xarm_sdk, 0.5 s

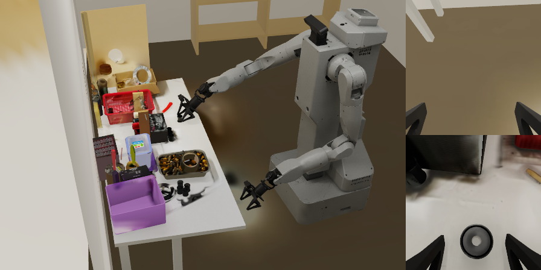R 810 -179 29, 74 2 -67, 1 -100 -1, 64. L 591 273 -312, 78 4 -62, -3 -99 -11, 89. Base. Camera 1498 2095 1708, -27 -75 -61, -94 34 0
right.set_servo_cartesian([810.1, -178.7, 29.4, -178.9, -47.7, -0.1])
right.set_gripper_position(606)
left.set_servo_cartesian([590.9, 272.9, -311.9, -169.9, -50.8, -9.8])
left.set_gripper_position(841)
base.move(0.0, 0.0, 0.0)

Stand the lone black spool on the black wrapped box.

right.set_servo_cartesian([818.6, -179.2, 19.2, -178.8, -47.6, -0.1])
right.set_gripper_position(609)
left.set_servo_cartesian([590.7, 272.9, -312.1, -169.9, -50.8, -9.7])
base.move(-0.1, -0.1, 0.0)
